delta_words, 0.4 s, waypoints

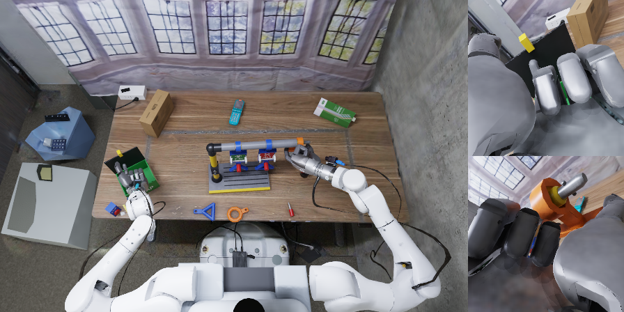R 238 1088 563, -3 19 98, 100 0 3, 67, tips -62 -121 240, -62 -204 240, -21 -141 139, -5 -146 136, 10 -155 126. L -483 1138 503, -39 -20 90, 13 95 27, 49, tips -50 135 230, -51 195 230, -19 148 133, 3 148 132, 18 157 122. Camera 1387, -2 90 43, 100 2 0

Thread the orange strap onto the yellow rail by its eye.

R left 1 up 1 tipaway 0 open 14t500500500i500500500 L tipaway 0 close 1t500500500i500501500
